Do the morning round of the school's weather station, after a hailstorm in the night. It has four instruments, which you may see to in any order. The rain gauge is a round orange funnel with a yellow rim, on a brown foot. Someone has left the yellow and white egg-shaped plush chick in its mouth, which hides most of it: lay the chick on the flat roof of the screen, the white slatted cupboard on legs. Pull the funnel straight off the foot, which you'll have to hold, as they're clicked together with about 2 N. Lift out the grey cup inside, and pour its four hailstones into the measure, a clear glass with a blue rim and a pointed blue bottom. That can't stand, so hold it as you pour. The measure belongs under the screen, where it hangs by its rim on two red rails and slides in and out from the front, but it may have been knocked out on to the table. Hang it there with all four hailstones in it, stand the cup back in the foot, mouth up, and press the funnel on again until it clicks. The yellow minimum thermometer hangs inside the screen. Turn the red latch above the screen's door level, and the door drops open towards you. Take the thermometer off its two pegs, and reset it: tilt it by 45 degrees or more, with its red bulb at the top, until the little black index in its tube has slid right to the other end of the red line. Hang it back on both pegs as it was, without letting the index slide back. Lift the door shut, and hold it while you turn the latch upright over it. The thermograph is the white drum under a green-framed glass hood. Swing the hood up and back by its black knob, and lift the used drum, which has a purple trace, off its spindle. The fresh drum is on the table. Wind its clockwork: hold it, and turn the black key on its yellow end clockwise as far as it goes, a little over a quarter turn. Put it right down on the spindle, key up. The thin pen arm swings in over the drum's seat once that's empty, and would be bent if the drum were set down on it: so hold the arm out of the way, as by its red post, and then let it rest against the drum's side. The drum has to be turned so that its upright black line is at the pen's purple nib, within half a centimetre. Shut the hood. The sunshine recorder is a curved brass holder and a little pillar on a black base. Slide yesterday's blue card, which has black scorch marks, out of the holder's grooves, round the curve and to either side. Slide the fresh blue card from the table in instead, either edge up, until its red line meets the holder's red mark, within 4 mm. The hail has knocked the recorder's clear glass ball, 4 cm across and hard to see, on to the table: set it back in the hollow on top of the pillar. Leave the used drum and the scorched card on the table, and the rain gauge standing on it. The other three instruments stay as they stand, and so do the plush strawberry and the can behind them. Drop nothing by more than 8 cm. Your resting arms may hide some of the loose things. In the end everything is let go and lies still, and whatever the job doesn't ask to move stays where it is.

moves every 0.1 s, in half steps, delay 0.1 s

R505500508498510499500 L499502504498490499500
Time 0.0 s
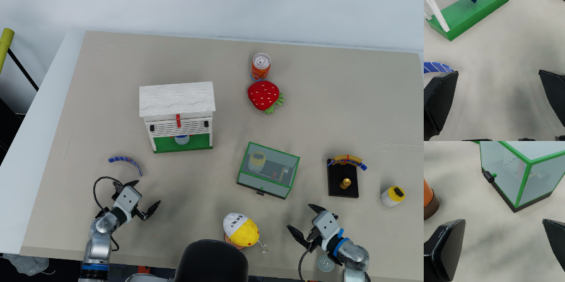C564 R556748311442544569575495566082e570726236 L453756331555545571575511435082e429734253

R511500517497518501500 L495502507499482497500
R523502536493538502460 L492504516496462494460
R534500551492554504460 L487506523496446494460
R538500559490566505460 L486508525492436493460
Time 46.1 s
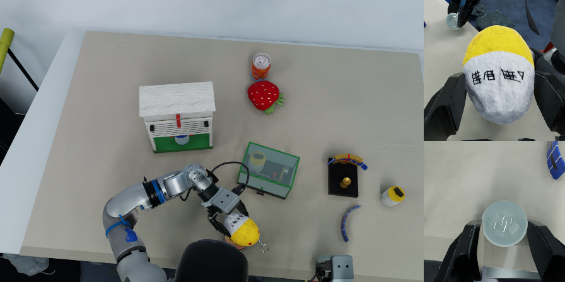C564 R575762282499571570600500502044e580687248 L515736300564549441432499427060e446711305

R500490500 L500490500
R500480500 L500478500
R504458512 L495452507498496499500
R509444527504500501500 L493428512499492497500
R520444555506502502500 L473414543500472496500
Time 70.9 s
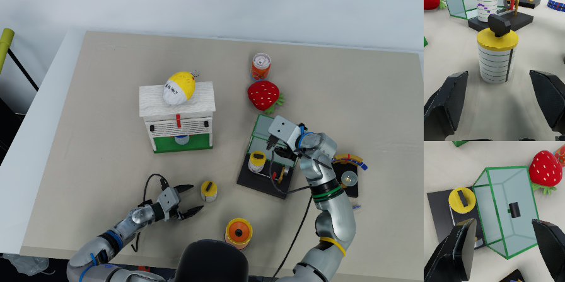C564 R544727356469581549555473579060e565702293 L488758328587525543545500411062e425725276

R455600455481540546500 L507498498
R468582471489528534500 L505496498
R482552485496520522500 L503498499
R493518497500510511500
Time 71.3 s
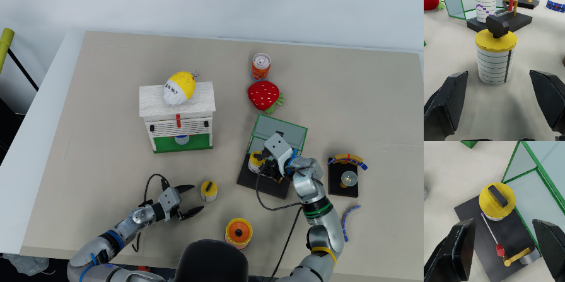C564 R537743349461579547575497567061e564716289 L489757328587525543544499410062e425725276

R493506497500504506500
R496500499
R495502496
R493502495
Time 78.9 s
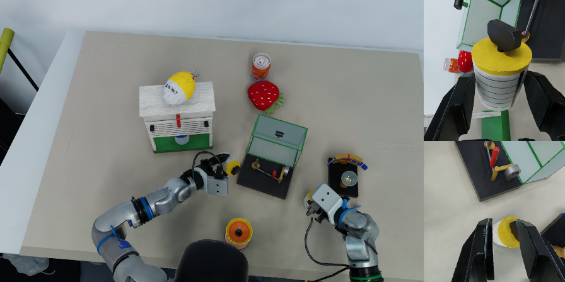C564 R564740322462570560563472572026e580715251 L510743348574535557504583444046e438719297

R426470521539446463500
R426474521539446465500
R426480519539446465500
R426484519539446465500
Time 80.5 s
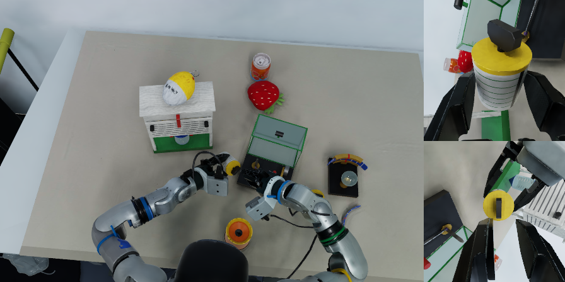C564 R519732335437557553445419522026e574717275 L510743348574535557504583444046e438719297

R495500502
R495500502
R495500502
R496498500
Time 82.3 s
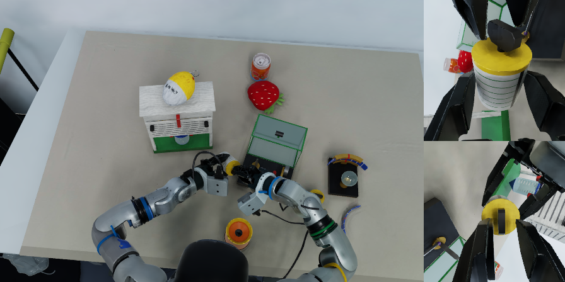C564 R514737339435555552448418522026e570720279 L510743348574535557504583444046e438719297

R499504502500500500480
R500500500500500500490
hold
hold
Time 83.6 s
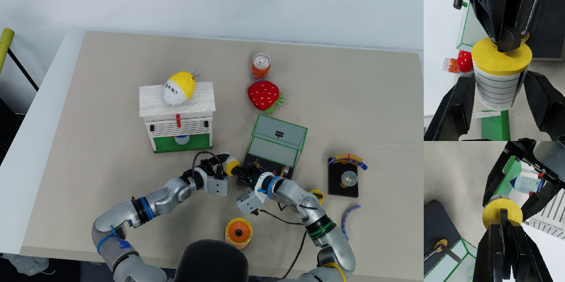C564 R514738340435554553452416526007e570722279 L510743348574535557504583444046e438719297

R499496502463536552500
R499494502462538556500
R499494502462540556500
R499494502462538556500
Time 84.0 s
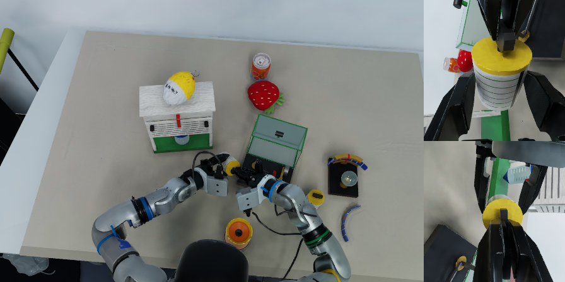C564 R514738340432545558487415550007e568727275 L510743348574535557504583444046e438719297

R499494502462538556500
R499496502462538556500
R501496503462538556500
R502496501464538557500
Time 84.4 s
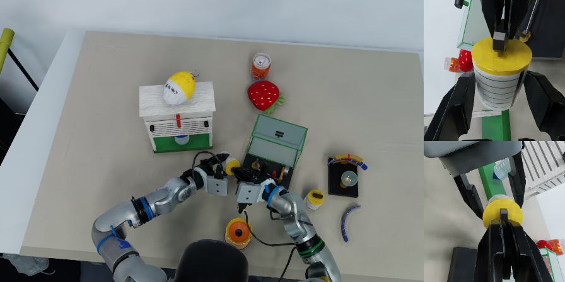C564 R514737340433536565527430566007e564734270 L510743349574535558504583444046e438719297

R502496501464538557500
R502496501463538554500
R501496503467534549500
R502498501468532546500e447528493 L499504497
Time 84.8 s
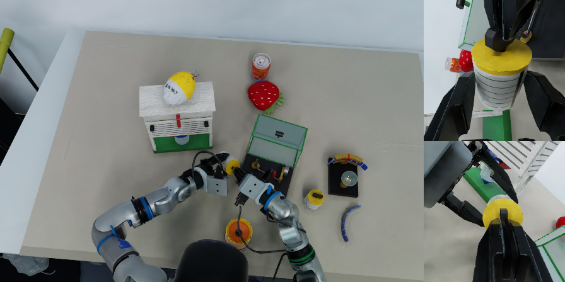C564 R514737340438529573562461568007e557739268 L510742349574534558505583445046e438719297

R502500501473526539500 L500506496
R502500501477524534500 L500506496
R502500501481522529500 L501506496
R502500501481522529500 L499506497
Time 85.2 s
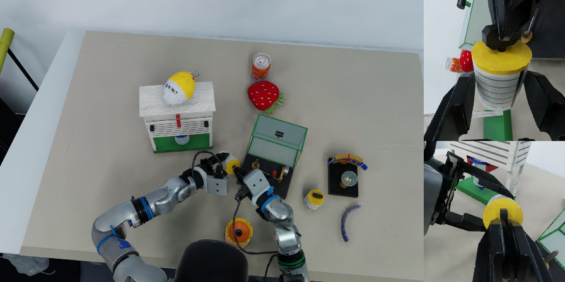C564 R514737340443527578578489561007e549743267 L510742349574534558505583445046e438719297

R500500500483518522500 L499504497
R502500501487514517500 L501504498
R502498501495508507500
hold
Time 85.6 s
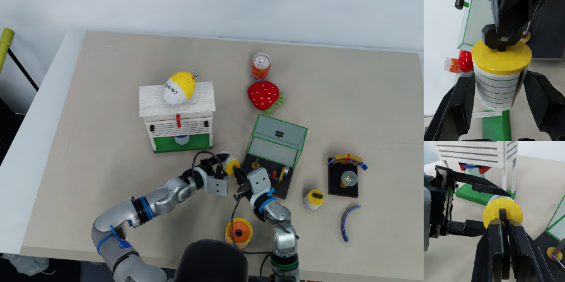C564 R514737340447527580584505554008e544745267 L510743348574535557504583444046e438719297

R499496502
R499496502
R499496502
R497496501
R497496501
R497496501
R497496503503502499516
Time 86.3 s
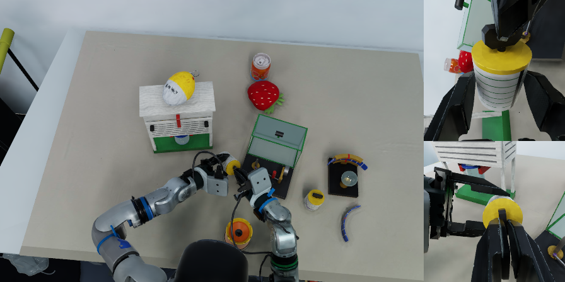C564 R514737340447528580584507553008e543745267 L510743348574535557504583444046e438719297

R497496503502502501516
R496496500502500501510
R491498496 L495498507
R491500496 L495496507
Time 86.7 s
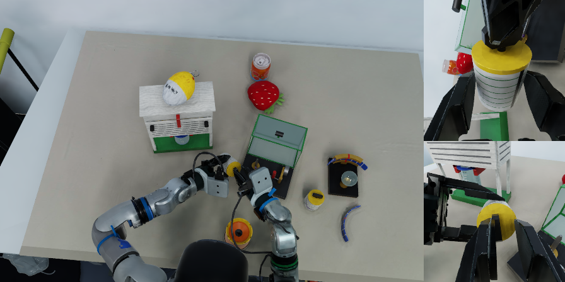C564 R515737341450527582586506551023e543745267 L510743347575535556503582444046e438720297

R491500496 L495498507
R493502497 L496496505
R497500497 L499496504
R500500496 L499498504
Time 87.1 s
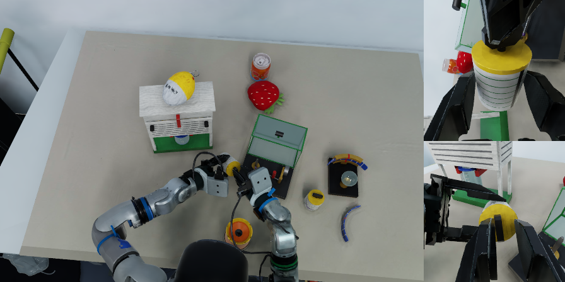C564 R515737341449526582586506551023e543745266 L510743348574536557504582444046e438720297

R524496477497498497500 L503492503498498495490
R547494460496496494500 L507488503495498492490
R592502466485488484500 L525472507477492476490
R620510481477478476500 L541460511460486464490
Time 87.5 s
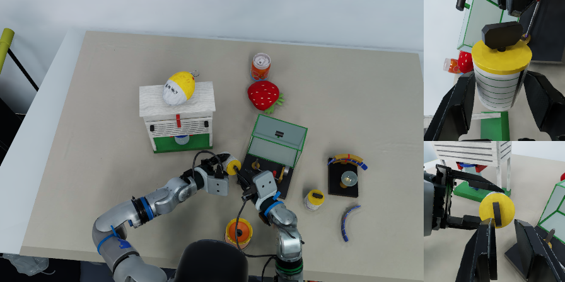C564 R520736337448530580584503554023e548743266 L511742348575534557507581442046e439720297

R637522498466472466500 L550458515450484456490
R632528502460470466500 L548464516449482455490
R605526511458468463500 L548480516447482454490
R577532512457466460500 L548486516447482452490
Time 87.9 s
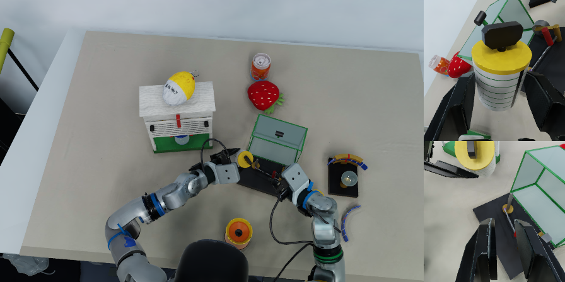C564 R541739336445556562573496568023e568730270 L520736350578531555531557424046e446723299

R540536519458466459500 L549498516449482453490
R519540522457470454500 L547508518449482453490
R501536520465478463500 L544524514452484458490
R500532513473486471500 L539530515457484460490
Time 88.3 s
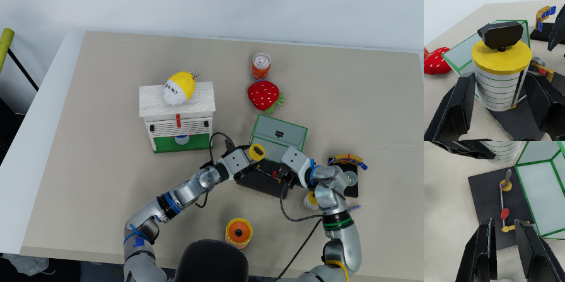C564 R545743340451580534554497584023e571715281 L529737352579526555551520417046e456728300

R502520505487496484500 L527524508473492475490
R509504505496502492500 L514518503488496487490
R511494506e506484500 L505508498
R510490508e506484500 L509500493
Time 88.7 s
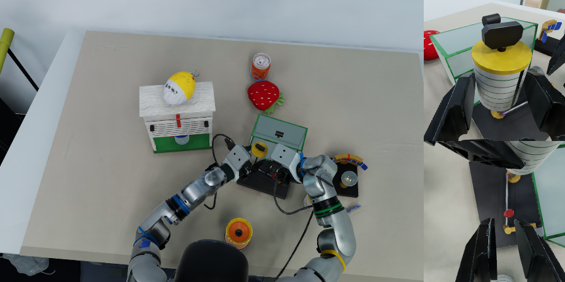C564 R544747340458588523549500587023e568712287 L532742354578524557559500419046e462731298

R506488507 L512496492
R504488508 L512496492
R505488508 L512496492
R504490506 L512494490501506498490
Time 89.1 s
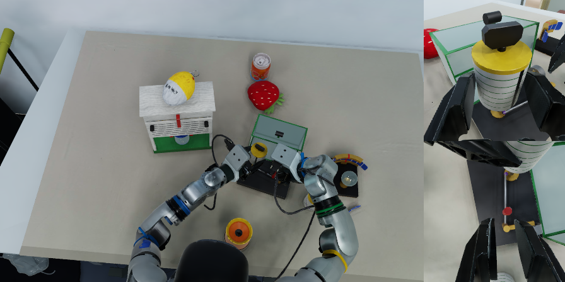C564 R545747340458588524550500587023e569711287 L532742354578524558559499420046e462732298

R503494503 L510496491
R501496503 L507496494
L505496498
L503496499
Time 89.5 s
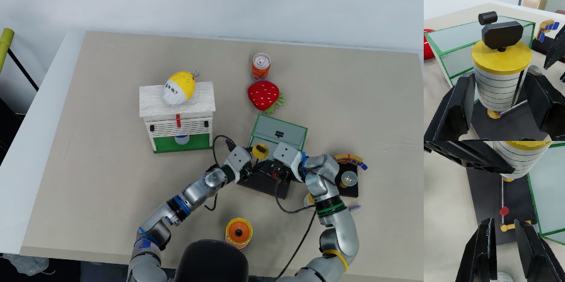C564 R545746341458587525551500586023e569711287 L533742354579524556558499419046e462732298

L503496499
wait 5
R499504502
R497508503
R491520507500498500500
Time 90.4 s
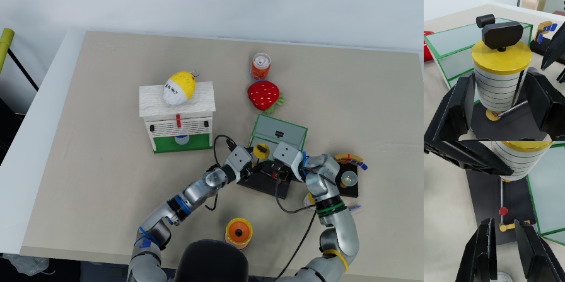C564 R545746341458587526551499586023e569711287 L533741353580523556558499418046e462731298

R483528511503496499500
R484532509
R486532503
R491522495
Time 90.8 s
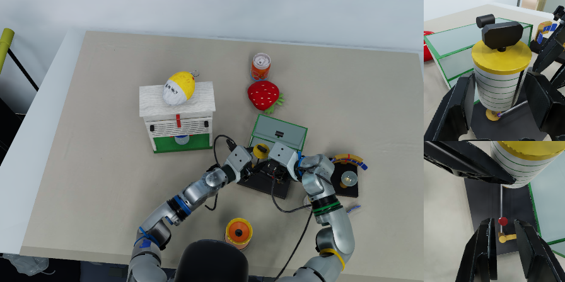C564 R543749343457586526550499587023e568712287 L533741353580523556557499418046e462731298

R494514487
R496506483
R497500484
R496498488
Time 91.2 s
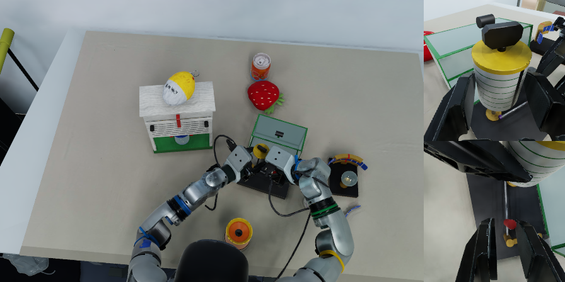C564 R542752341458587526550498587023e568714287 L533741353580523556557499418046e462731298

R497500490
R496500492
R500502496
R499502497
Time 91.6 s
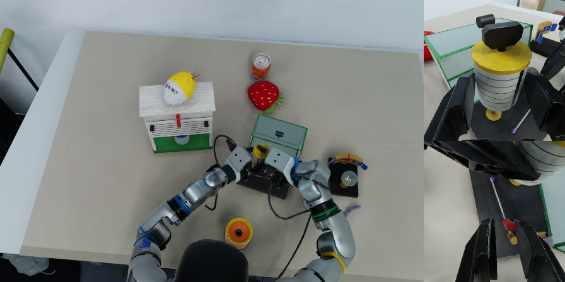C564 R541751340458587526550498587023e568714286 L533741353580523556557499418046e462731298

R499502497
R499502497
hold
hold
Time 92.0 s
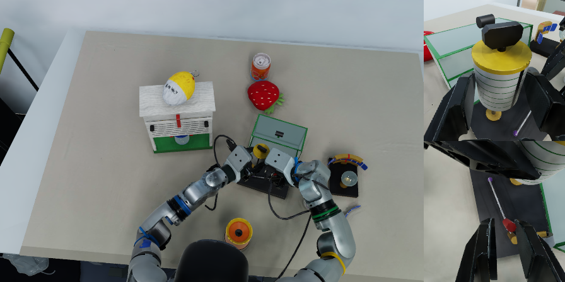C564 R541751340458587526550498587023e569714285 L533741353580523556557499418046e462731298

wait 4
L499500502
L497500503501496498490
L496502505
L494506504503494499490
L495512502
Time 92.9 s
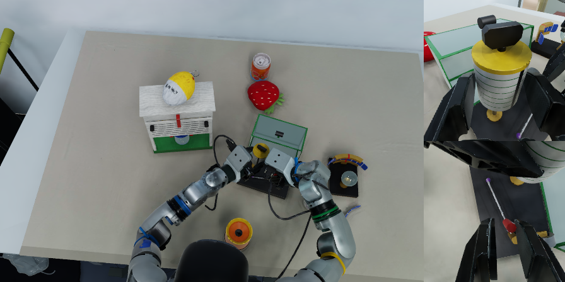C564 R541751340458587526550498587023e569714285 L533741354579523557558499419046e462732298

L495520502
L497524501
L497528501
L498530499
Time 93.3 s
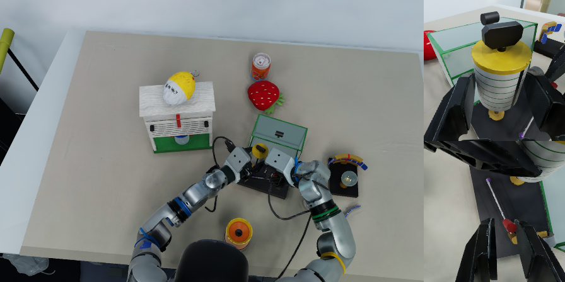C564 R541751340458587526550498587023e569714285 L533743354578522558560500420046e462732297

L498530499
L496534499
L494540498
L494540498
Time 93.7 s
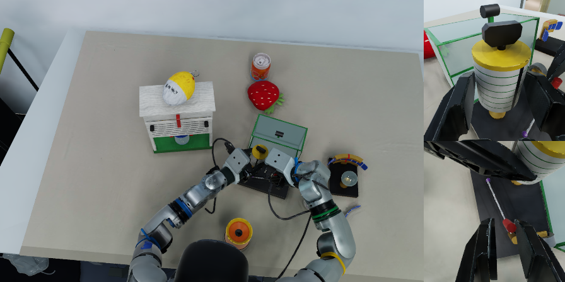C564 R541751340458587526550498587023e569714285 L533746354579521558560500420046e463733296

L496532499
L498534499
L499532497
L496532499
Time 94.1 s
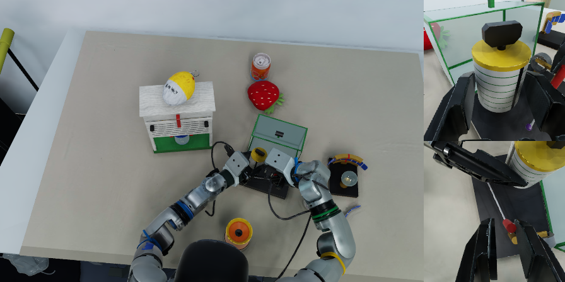C564 R541751340458587526550498587023e569714285 L533750354578521558560500420046e464734295

L497532497
L499528497
L496526499
L496522499
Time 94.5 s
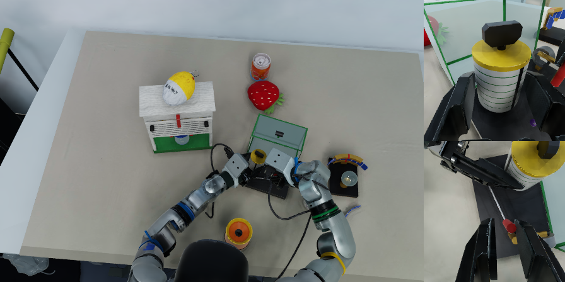C564 R541751340458587526550498587023e569714285 L532753354579520558559500420046e465735295

L496518499
L496514499
L496514499
L496514499
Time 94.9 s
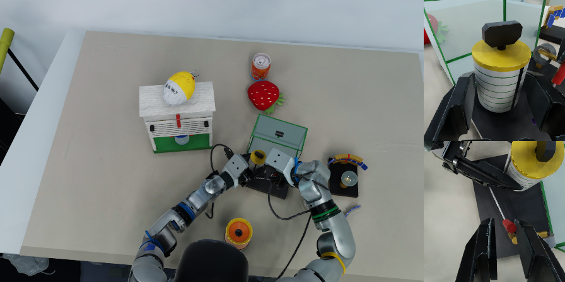C564 R541751340458587526550498587023e569714285 L532754354579520558559500420046e466735295

L499514497
L496512499
L496512499
L499510497
L499508497
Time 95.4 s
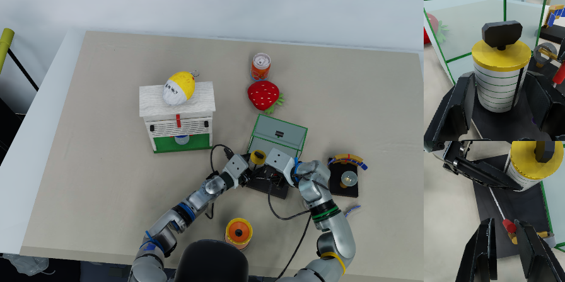C564 R541751340458587526550498587023e569714285 L532754354579520558560500420046e466735295

L499508497497500501514
L499508497497500501513
L499506497498500499512
hold
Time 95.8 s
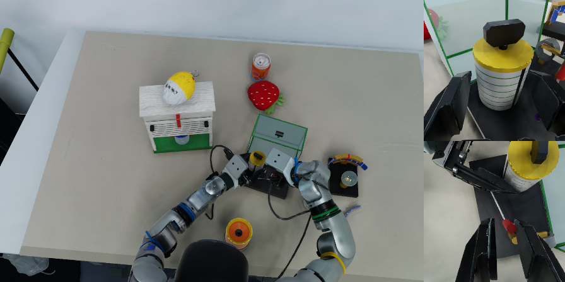C564 R541751340458587526550498587023e569714285 L532755354578522559561500420056e466735294

hold
hold
hold
hold
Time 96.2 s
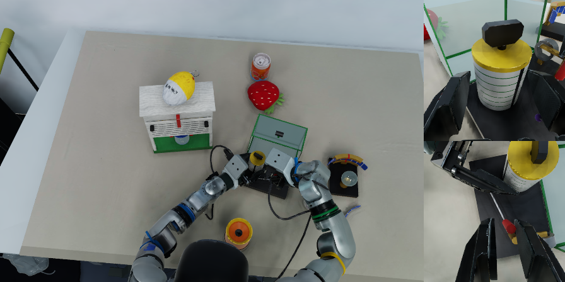C564 R541751340458587526550498587023e569714286 L532755354578522559560500420057e466735294

hold
R502502505
R503502510
R506502513
R505500515
R506500513
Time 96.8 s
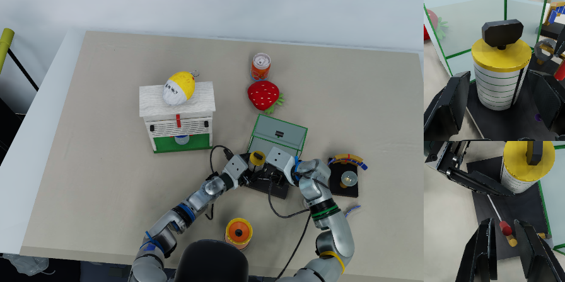C564 R541752341457587526550499586023e568714286 L532755354578522559560500420057e466735294

R507500511
R506500507
R505500504
R503500503
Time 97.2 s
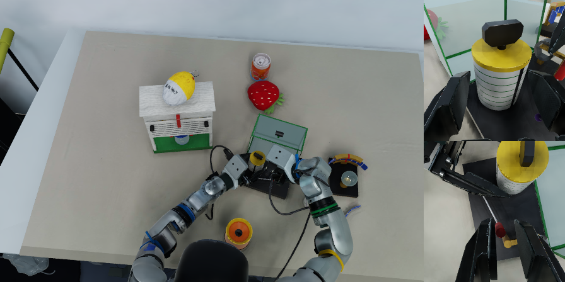C564 R542752342457586526550499586023e567714287 L532755354578521559560500420057e466735294

hold
hold
hold
hold
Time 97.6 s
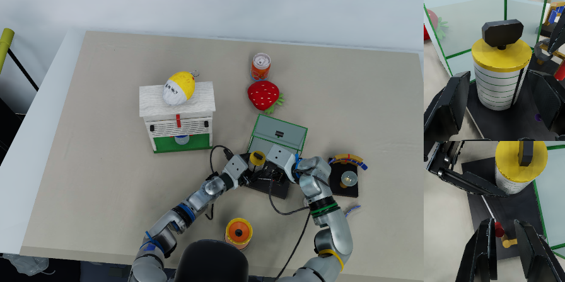C564 R542752342458587526550499587023e567714287 L532755354578521559560500420057e466735294

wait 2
L500496500
L500492500
L492482493
L483472487
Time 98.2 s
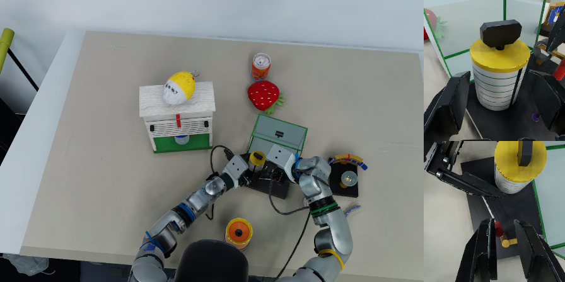C564 R542752343458587526550498587023e567714287 L532755354578522558560499420057e465735294

R506488496 L465464474
R511478493 L455460460
R520452493 L448432451500508500500
R526434495503500499500 L455402443500514500500
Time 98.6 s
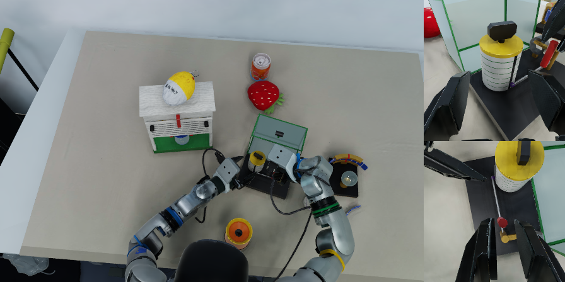C564 R543749342458587526550498587023e568712287 L524751349578524558560500420057e455736292

R520410527515492489500 L452384433499522502524
R511402557527486478500 L449384421497528503524
R509420589538482467500 L436402410496532505515
R514450599542482462500e459456540 L428420396494538504500e410442462
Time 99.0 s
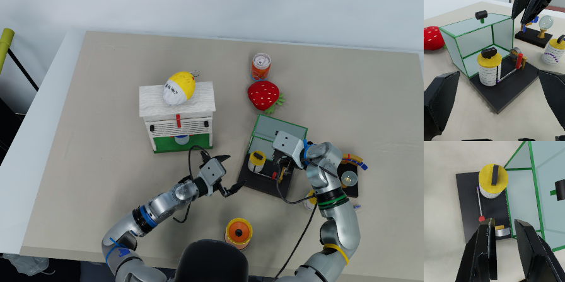C564 R545733349463586535543483588023e567704290 L514734339583527549551501414080e439729290

R515484585533486468500e465476530 L421466391496540505500e411454430
R515504563524490477500 L419496393499540504500
R508514531511494489500 L426534408503536503500
R510506514507498494500 L435552422507532503500
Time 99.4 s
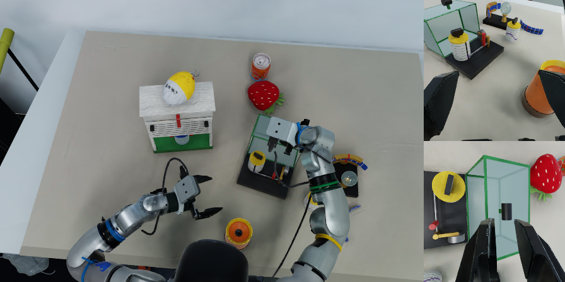C564 R547729362474584547531461587023e561699295 L499733320590533527530495405081e425721279

R507500505 L454550451508524501500
R506500502 L464542471509516504500
R506500500 L482520491507508503500
R504500500 L491512496
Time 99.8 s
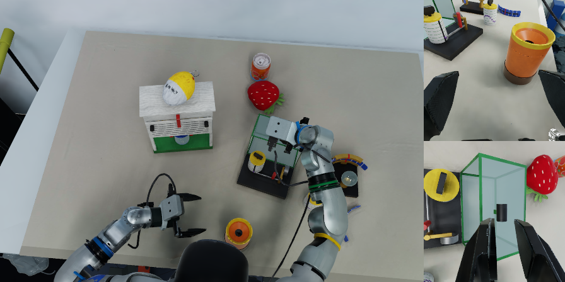C564 R547729363475583549529458586023e561700296 L492741310593533515517498402081e420720268

R504502500 L496504500
L496502500
L496502500
L496502500
